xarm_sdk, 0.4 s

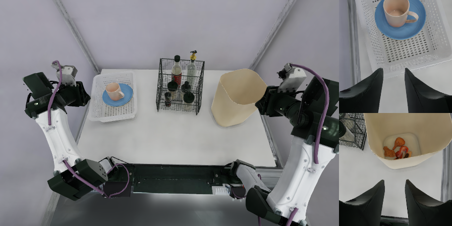R 210 -330 363, 84 8 -53, 9 -100 0, 28. L 285 407 292, 83 -7 -56, -8 -100 0, 30. Camera -123 10 837, 51 2 -86, 2 -100 -1
right.set_servo_cartesian([210.1, -330.0, 362.7, -179.7, -57.7, 5.1])
right.set_gripper_position(279)
left.set_servo_cartesian([285.3, 407.4, 291.6, 179.9, -56.2, -4.6])
left.set_gripper_position(298)

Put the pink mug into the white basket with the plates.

right.set_servo_cartesian([209.9, -329.7, 362.5, -179.6, -57.7, 5.1])
left.set_servo_cartesian([287.1, 409.4, 289.9, 179.2, -56.1, -4.1])
left.set_gripper_position(292)
